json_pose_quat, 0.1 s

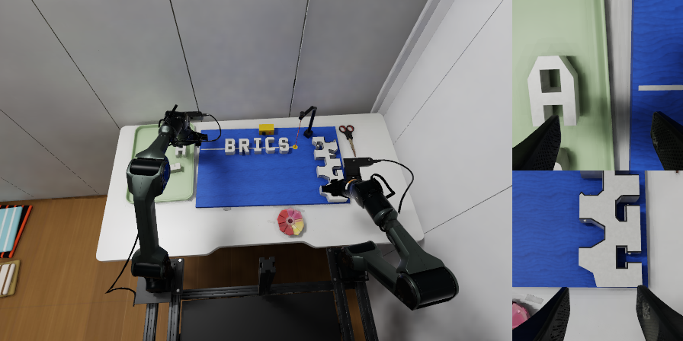R 231 -297 174, 49 0 -87, 0 -100 0, 50. L 494 243 77, 22 2 -98, -2 -100 -2, 63. Camera -169 14 1057, 47 -3 -88, -6 -100 0
{"right": {"position": [0.231, -0.297, 0.174], "rotation": [0.002, -0.967, 0.003, -0.256], "gripper": 0.050}, "left": {"position": [0.494, 0.243, 0.077], "rotation": [0.009, -0.994, 0.009, -0.110], "gripper": 0.063}}

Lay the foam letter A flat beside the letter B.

{"right": {"gripper": 0.049}, "left": {"position": [0.496, 0.263, 0.079], "rotation": [0.004, -0.994, 0.005, -0.111], "gripper": 0.064}}
